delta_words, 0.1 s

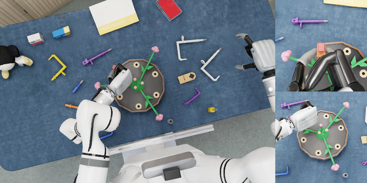R 384 758 226, -65 73 22, -16 -42 89, 100, tips -28 71 139, -35 165 137, -30 83 79, -44 83 63, -60 81 54. L -90 853 178, -24 86 45, 88 0 47, 18, tips 16 99 118, 42 117 138, 32 81 77, 43 81 61, 56 86 48. Camera 1008, 0 99 10, 100 0 0

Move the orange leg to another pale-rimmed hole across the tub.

L left 1 near 1 tipaway 0 open 19t502498504i500506502
